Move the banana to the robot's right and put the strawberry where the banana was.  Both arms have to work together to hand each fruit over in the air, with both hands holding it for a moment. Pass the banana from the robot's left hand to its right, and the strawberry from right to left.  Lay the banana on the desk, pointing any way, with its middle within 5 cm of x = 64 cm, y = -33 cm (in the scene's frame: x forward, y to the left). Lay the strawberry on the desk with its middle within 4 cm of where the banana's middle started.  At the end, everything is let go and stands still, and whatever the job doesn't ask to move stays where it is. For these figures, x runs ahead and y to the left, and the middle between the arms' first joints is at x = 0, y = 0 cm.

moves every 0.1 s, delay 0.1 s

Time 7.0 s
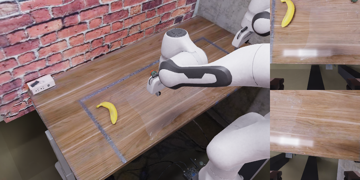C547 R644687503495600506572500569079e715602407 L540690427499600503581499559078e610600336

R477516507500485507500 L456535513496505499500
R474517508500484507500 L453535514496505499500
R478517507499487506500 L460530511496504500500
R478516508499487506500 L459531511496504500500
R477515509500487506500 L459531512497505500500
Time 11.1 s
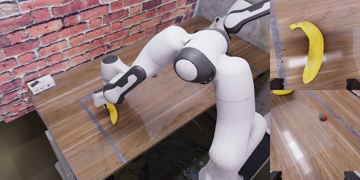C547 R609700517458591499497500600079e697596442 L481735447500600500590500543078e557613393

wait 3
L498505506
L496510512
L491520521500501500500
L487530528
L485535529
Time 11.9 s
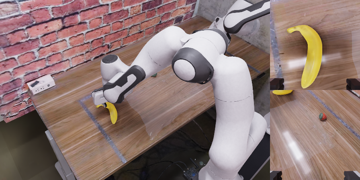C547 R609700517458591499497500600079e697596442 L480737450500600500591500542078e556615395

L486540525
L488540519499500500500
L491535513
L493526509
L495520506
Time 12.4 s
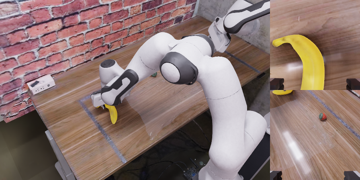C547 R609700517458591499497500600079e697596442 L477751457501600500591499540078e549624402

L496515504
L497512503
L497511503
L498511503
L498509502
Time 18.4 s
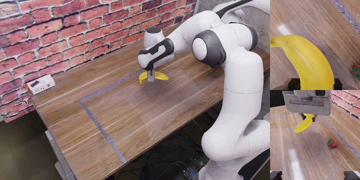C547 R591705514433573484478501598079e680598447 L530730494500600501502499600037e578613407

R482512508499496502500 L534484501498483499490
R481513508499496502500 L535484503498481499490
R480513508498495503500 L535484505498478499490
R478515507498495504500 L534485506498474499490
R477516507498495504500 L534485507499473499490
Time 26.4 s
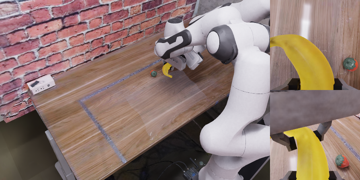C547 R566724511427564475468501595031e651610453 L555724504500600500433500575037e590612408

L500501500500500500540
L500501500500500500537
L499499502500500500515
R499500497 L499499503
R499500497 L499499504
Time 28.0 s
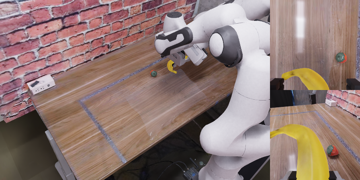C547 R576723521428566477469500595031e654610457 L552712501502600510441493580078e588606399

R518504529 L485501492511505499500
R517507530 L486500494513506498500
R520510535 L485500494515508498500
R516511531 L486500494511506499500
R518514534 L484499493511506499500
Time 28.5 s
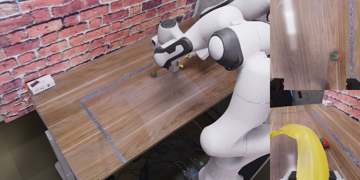C547 R585723532427565477470500595031e656611462 L547713497506597523450482585078e586604394

R519516536 L484498494512506499500
R521517540 L483498493514507498500
R516516534 L485499494512505499500
R517517535 L484499493512505499500
R518518536 L484498494512506499500
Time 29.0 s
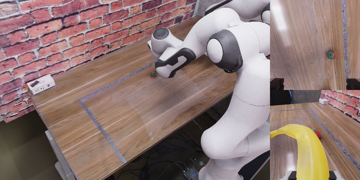C547 R595725544427564478470500596031e656614468 L542713493511593536459471586078e584603391

R521519539 L482498494513507499500
R517518534 L484498495511505499500
R519519535 L483498495511505499500
R519520536499497500490 L484498494512506499500
R522520539499497500490 L484498494513507498500
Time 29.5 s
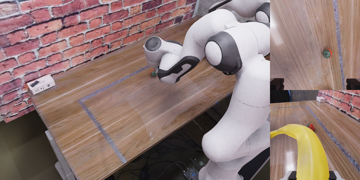C547 R603728554427564478471500596031e656618475 L537713490515587547466460585078e582602390

R517518534499497500490 L486497495511506497500
R518521535499497500490 L485497495512506497500
R519523535499497500490 L484496495513507497500
R521525537499497499490 L482496494515509497500
R515522529499496499490 L485497496511506497500
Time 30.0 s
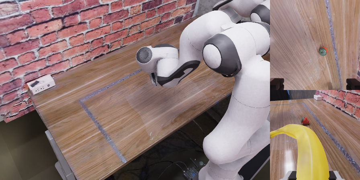C547 R612732566426564478471500596031e656625483 L533714487522579557475449582078e579602388

R513528528499496500490 L483497495512506497500
R511534527499496500490 L482498495514507497500
R510536525499497500490 L483498496515508497500
R507540521499497500490 L481500495515508498500
R504540517499497501490 L481501496514508498500
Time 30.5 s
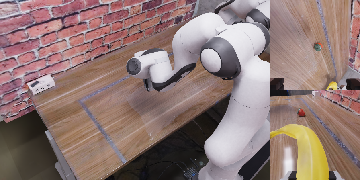C547 R621741576428565478471500596031e657634492 L529712482533568566484435575078e576602386

R500536514499497502490 L482503499513507498500
R498531512499497502490 L483505501511505497500
R496527509499497502490 L483507503511505497500
R494522507499498502490 L483509505511505497500
R493519506499498503490 L483509506510505498500
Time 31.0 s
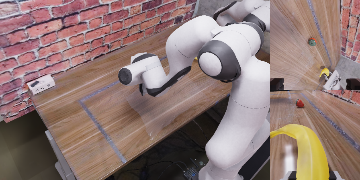C547 R624751579429566477470501595031e658642497 L527710479541557571491425565078e573602385

R493518505499499503490 L482509507509504498500
R494517505499499503490 L481509509509504498500
R494515505500499503490 L481508510507502498500
R494515505500499503490 L481508510508503498500
R494515505500499503490 L481508510509504497500
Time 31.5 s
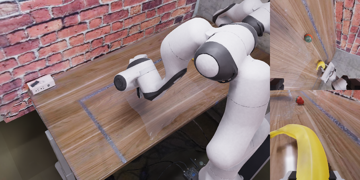C547 R624755579429566476469501595031e658645499 L526711477547549573495419558078e570604386

R494514505500500503490 L481508510508503497500
R494512505 L481510510505501498500
R494510505 L482510510503499498500
R493509505500500503490 L484509510
R493508505500500503540 L484508510
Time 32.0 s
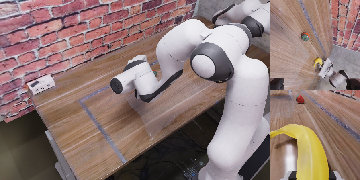C547 R624756579429566476468501595031e658646499 L525711477551544574496416553078e568605387

R494508504500500503540 L484508510
R495507504500500502540 L484508510
R496506503500500502519 L484508510
R496505503 L484508510
R496505503 L486509508
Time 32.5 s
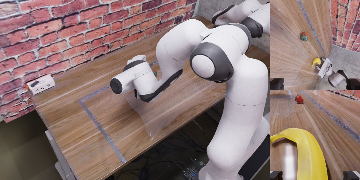C547 R623757580429566476469501595077e658647499 L525710478551543574495415553078e567605387

R496505503 L490509506
R496505503 L494507503
R497505502 L497504502
R498505501
R500503501
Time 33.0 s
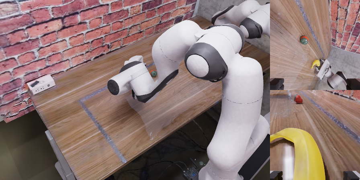C547 R622758580428565476469500595077e657648500 L522713480551542575494415552078e565608390

hold
hold
hold
hold
hold
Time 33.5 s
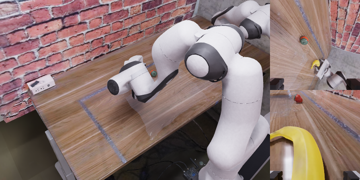C547 R622759581428565476469500595077e657649500 L521713480551542575494415552078e565608390

hold
hold
R500492499 L501500500502502500500
R500485499 L501500500505504500500
R500470499 L500500500510507499500
R501456499 L499500500513510499500
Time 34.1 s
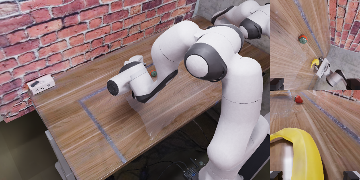C547 R622758581427564476468500595077e658648500 L522712480553540575495413549078e564608391

R502455498 L498502500512509499500
R499453491499499498500 L498503501513510499500
R496454484499497496500 L499502502515512499500
R485462474502492493500 L500501502517514499500
R475469468506487490500 L500502502517515500500
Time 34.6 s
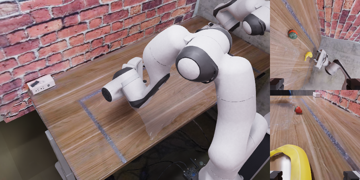C547 R620745584426562476467496594077e659643498 L522711479562526574498406534078e558612393

R466480462509484489500 L501503501516515500500
R463490461511482488500 L502504501515515500500
R472496467510485490500 L503504500511514500500
R475499469511485490500 L504504499509513501500
R477499471512485490500 L504503499509513501500
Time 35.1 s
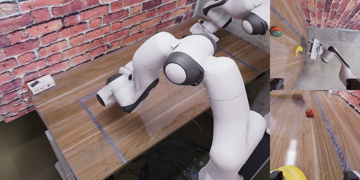C547 R606737575436570469449491586077e654637491 L521711480572507570498401511078e550620397

R483498475510487491500 L505502498507512501500
R478496473511486491500 L504502498504510501500
R474495472512484491500 L504502498503509502500
R478495475511486492500 L505501497501508502500
R474495474512486492500 L505501497500507502500
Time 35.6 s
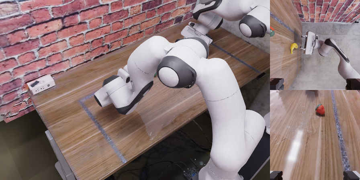C547 R594739567449579466432486572077e647636485 L521711480577498564498400500078e546625399

R472495474513484492500 L505501497499506502500
R478495478511486493500 L505501496498505502500
R474495477512485493500 L506502496498505502500
R471494477513484492500 L506502496498505501500
R476494481512486493500 L506502496498505501500
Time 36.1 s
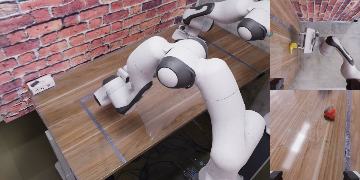C547 R582739559460586467419484557077e642635479 L521711481578498563499400498078e545626399

R471494480512485493500 L506502496498505501500
R469495479513483493500 L506502496498505502500
R474495483512486493500 L506501496498505502500
R471496482513485493500 L504501497498504502500
R468498482514484492500 L503501498498504501500
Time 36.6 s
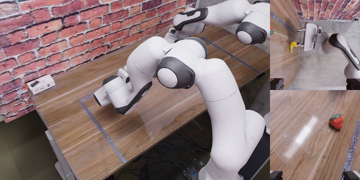C547 R571738551471591470410484540077e638635474 L521712480578498562499400499078e545626399

R473499486513486493500 L503501498498504501500
R468501485514485493500 L503501498498503501500
R466502484514484493500 L503501498498503501500
R470502488513486494500 L503501498498503501500
R466502486514485493500 L503501498498503501500
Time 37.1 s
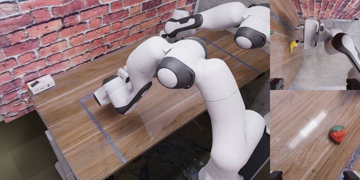C547 R560737544482596477403487520077e633636469 L521711480579498562499400499078e545626399

R465501486514485493500 L503501498498503501500
R468500489513487494500 L503501498498503501500
R469500489513488495500 L503500499498503501500
R472500491512489495500
R475500493512490495500
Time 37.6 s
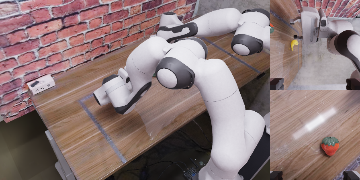C547 R548738537492599486400492498077e628641464 L522712479580499560500400499078e545626399

R477499495511492496500
R480499496510494496500
R486498499508496497500
R489497500507497497500
R490497500507498497500
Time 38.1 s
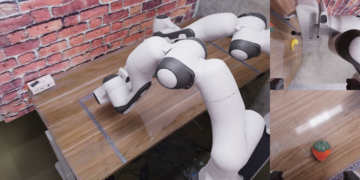C547 R542739534497600492401496487077e626644462 L522712479581500559500400500078e545626399

R489496499507497497500
R488496497507497497500
R488496495507497497500
R490496496507498497500
R492497498506499497500
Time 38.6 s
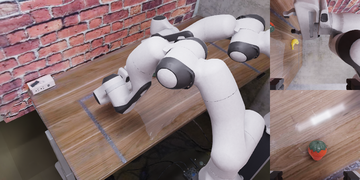C547 R538739533498600495402497483077e624646462 L522712480581500559500400500078e545626399

R495496500505500498500
R497496501505500498500
R498496501505501498500
R498495501505501498500
R497495501505501498500
R497495501505501498500
R497495501504501498500
R497495501504501498500
R498496501504501498500
R498496501504501498500
R498496501504501498500
R498496501504501498500
R498495501504501498500
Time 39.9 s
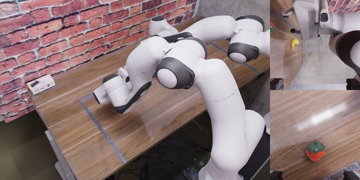C547 R537739532499600496402498481077e624647461 L522712480581500559500400501078e545626399

R497496500504501499500
R497497499
R498498500
R499498500
R499498501
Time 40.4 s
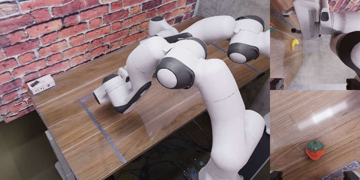C547 R537738532500600498402499482077e624647461 L522712480581500559500400501078e545626399

R499498501
R499498501
R499498501
R499498500
R499498500
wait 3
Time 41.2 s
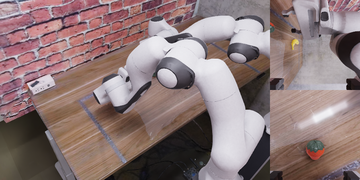C547 R537738532500600499402500482077e624647461 L522712480581500559500400500078e545626399

hold
hold
hold
hold
hold
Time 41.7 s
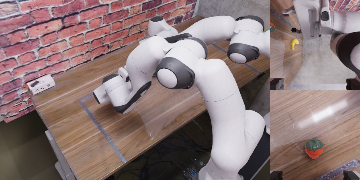C547 R536738533500600500402500482077e624647460 L522712480581500559500400501078e545626399

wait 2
R502505495
R502509491
R502522485
R501531481
R501527484
R500529489
R499528495
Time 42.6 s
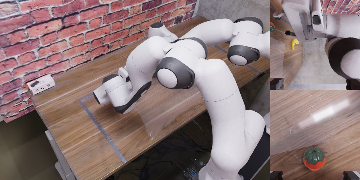C547 R537745528501600501402501482077e623647458 L522712480581500559500400501078e545626399

R498527498
R498523500
R497521500
R496518500
R495515501497500502500
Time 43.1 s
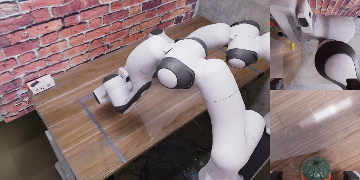C547 R538753527502600502402502482077e621651458 L522712480581500559500400501078e545625399

R495514501497500502500
R494514502497500502500
R494511503497500502500
R493511503498500502500
R492511503498500503500
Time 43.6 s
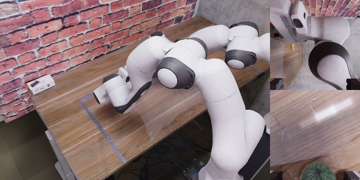C547 R539757526503600502402503482077e621652458 L522712480581500559500400501078e545625399

R492510503498500503500
R492508503497500503500
R493506503497501502500
R492505503497501502500
R492504503497500502500
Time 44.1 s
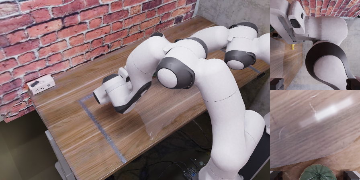C547 R539758526502600502402503482077e621653459 L522712480581500559500400501078e545625399

R492504503497500502500
R493505503497500502500
R493505503497500502500
R493505503497500502500
R493505502497500502500
R493505502497500502500
R493505502497500502500
R493505503497500502500
R493505503497500502500
R495504503
R496503502
R496502501
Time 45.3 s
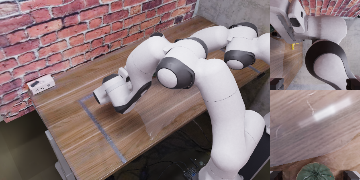C547 R538759527501600501402502482077e621654460 L522712480581500559500400501078e545625399

R495502501
R495502501
R496502501
R498502501
R498502501
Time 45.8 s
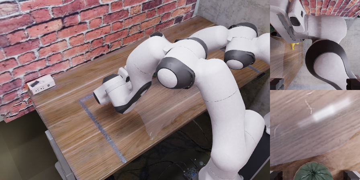C547 R538759527501600501402501482077e621654460 L522712480581500559500400501078e545625399

R498502501
R498502501
R498502501
R498502500499500500460
R499502500499500500460
R499501500499500500460
R499500500499500500471
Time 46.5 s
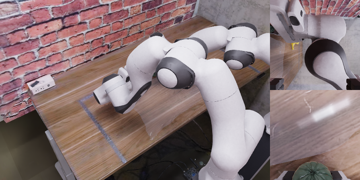C547 R537759527500600501402500482042e621655461 L522712480581500559500400501078e545625399

R500500500499500500471
R500500499499500500471
R500496499 L500500500501500500500
R500491499 L500500500502500501500
R500479499498500501490 L500500500503500502500
R501467498496501501490 L500500500504500503500
R502457494490504505490 L500500500505500503500
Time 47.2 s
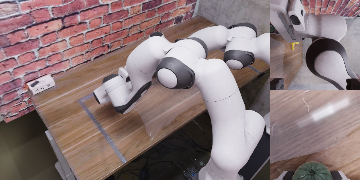C547 R536759528499600501402500482042e621655461 L522712480581500559500400500078e545625399

R503450489484506508490 L500500500506500504500
R503450482479508511490 L499500500506500504500
R505452476476509512490 L499500500506500504500
R507460469475508513490 L499500499505499504500
R508466464475508514490 L499501499505499504500
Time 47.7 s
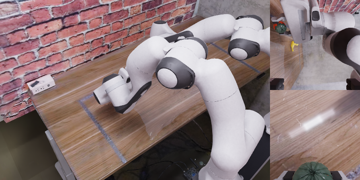C547 R534743526488598484401486493042e626646465 L522712480581500559505400494078e545625399

R508471460475508514490 L499500499505500503500
R509473459476508513490 L500500499506500503500
R509473458476507513490 L500500499506500503500
R509472459476507513490 L500500499506500504500
R509471460476507514490 L500500499506500504500
